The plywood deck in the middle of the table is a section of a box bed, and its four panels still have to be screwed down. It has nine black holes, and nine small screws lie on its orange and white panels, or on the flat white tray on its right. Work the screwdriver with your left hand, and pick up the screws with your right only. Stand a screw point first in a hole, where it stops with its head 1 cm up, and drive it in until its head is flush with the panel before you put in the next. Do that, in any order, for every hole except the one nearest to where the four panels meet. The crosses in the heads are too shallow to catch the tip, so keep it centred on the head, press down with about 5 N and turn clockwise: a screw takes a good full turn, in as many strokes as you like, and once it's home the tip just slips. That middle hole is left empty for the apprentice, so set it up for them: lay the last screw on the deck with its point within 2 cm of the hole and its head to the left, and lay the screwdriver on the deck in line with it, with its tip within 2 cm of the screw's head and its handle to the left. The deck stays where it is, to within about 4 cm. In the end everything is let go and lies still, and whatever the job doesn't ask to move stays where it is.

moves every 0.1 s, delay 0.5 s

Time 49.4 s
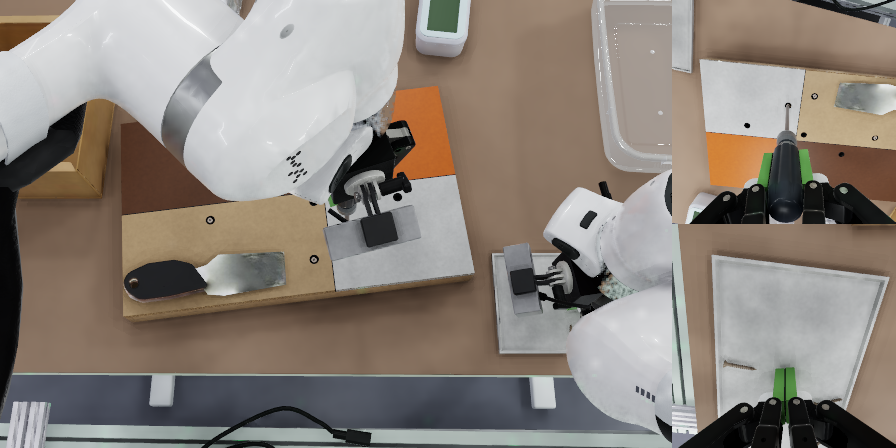C570 R568714298499600500486500599008e598578207 L497668319499600500402499478027e411585234

R517491501494499536500 L501501498501454500490
R512496504494499537500 L499500498500454500490
R514498506495499536500 L500501498500454500490
R508501506496499530500 L500502498500454499490
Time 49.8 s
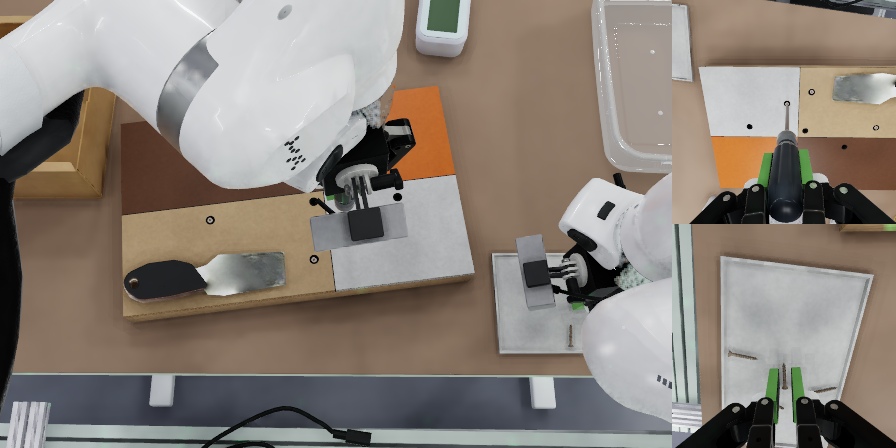C570 R569709299489599499487500599014e601578204 L496666319499600499405499470027e411585235

R504502505497499524500 L501501498501454499490
R499501503498499512500 L500501497501453500490
R500499504500500503500 L500500497500454500490
R498496501 L500501498500454500490
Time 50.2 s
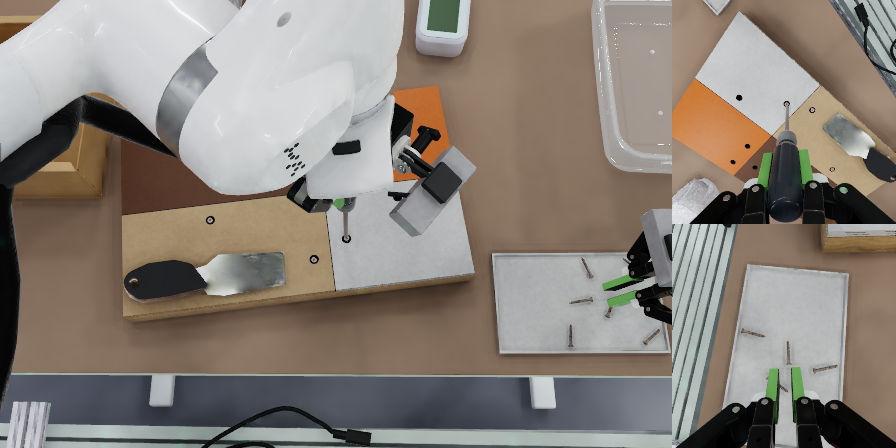C570 R577706298441580492487500599014e609579209 L495666319499600499447499415027e411585234

R499497499 L500501498500454500490
L501501497500454500490
L501501498500454500490
L501501499501454500490
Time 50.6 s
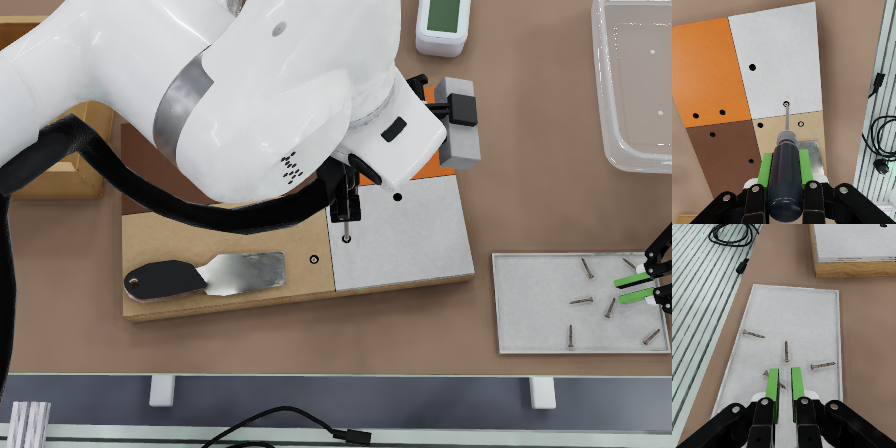C570 R580707300421561489486500599014e606580227 L495666317500600499515499401027e411584233

L501501498501454500490
L501500498501474500490
L500500500500494500490
hold
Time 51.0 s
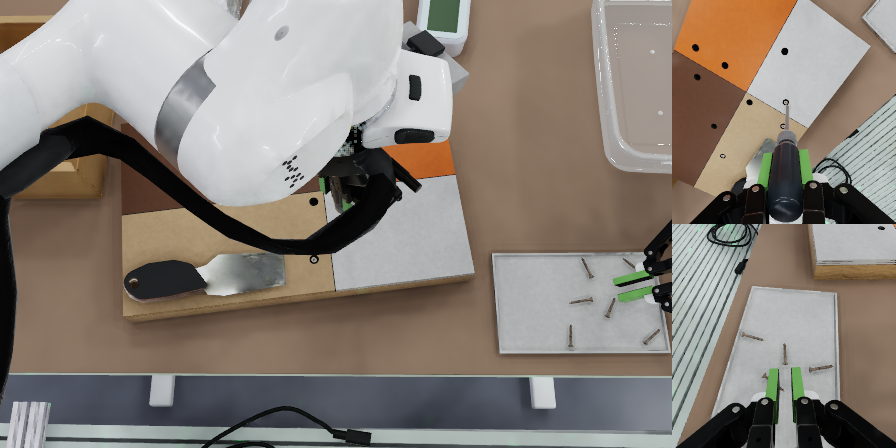C570 R579706300422561490487500599014e606580225 L495666316500600499576499435027e411584232

hold
hold
hold
R488504498 L501503501
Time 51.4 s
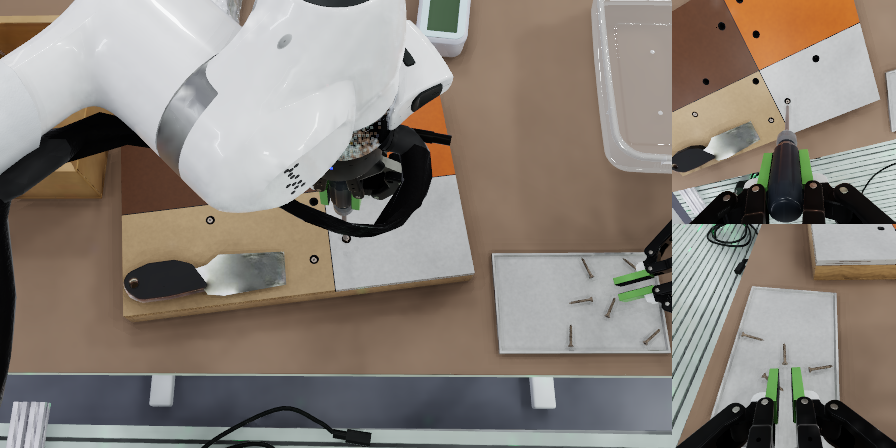C570 R579706300422561490487500599014e606580225 L496666315500600500598500479027e411584232

R475508496 L501505503
R473513496 L502506502
R480515497500500500500 L501506501
R493511500 L500504500
R497509501 L499504500
R499503502 L498505501500520500490
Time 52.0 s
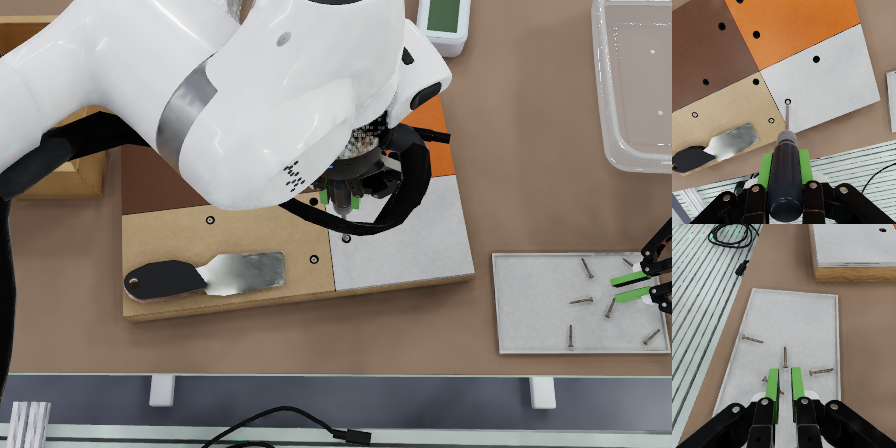C570 R577707299422561489486500599014e606580225 L496667316501600499598499479027e411584232

L498505501500541500490
R499501500500500500485 L497505502500546500490
R499501500500500500485 L497505502500546500490
R499501500500500500487 L498505502500546500490
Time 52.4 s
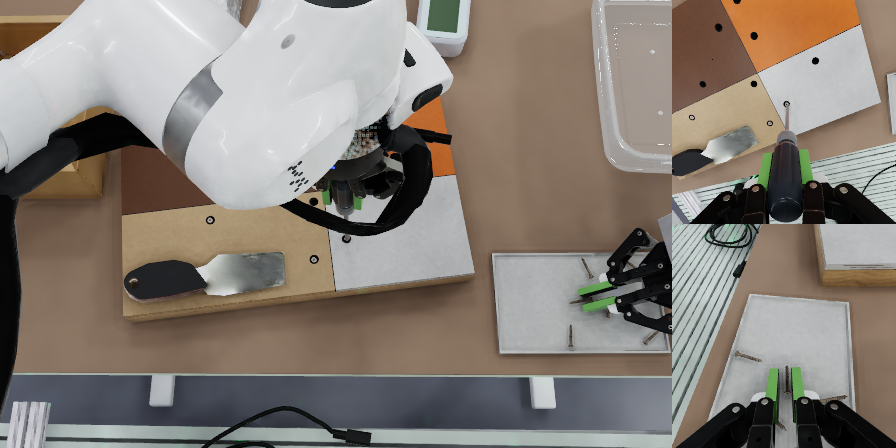C570 R570712298422561488485500599014e603581229 L496668316501600499598499479027e411585233

R500500500500500500494 L498505503500545500490
R500500500500500500494 L498505503500545499490
R500500500500500500494 L498505503500546499490
L499505503500546500490
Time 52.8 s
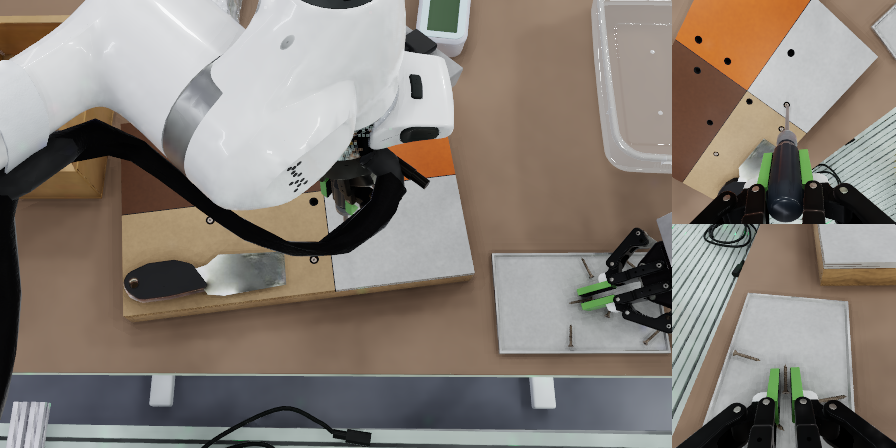C570 R570712298422561488485500599009e603581229 L495669317500600499570499429027e411585233

L500505503500546500490
L501504503500546500490
L501504504499546500490
L501504503499546500490
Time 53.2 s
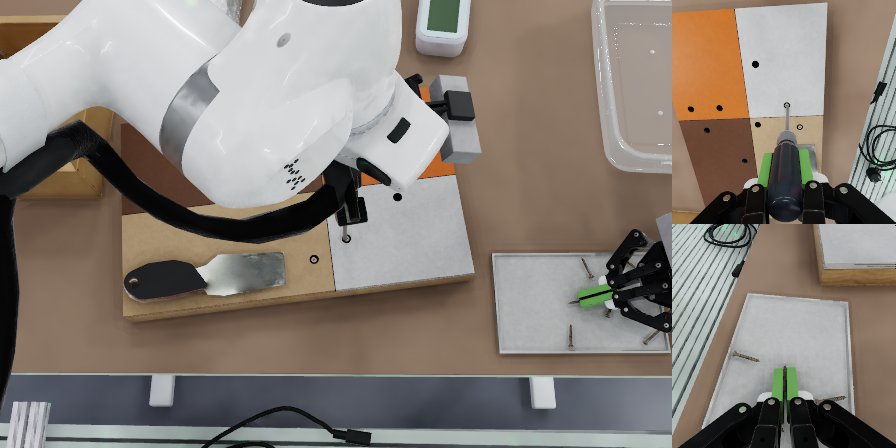C570 R570712298421561488485500599005e602581230 L495669318500600499507499400027e411585233

L501504502500546500490
L502504501500546500490
L502504501500546500490
R496485503501497496494 L501498501500525500490
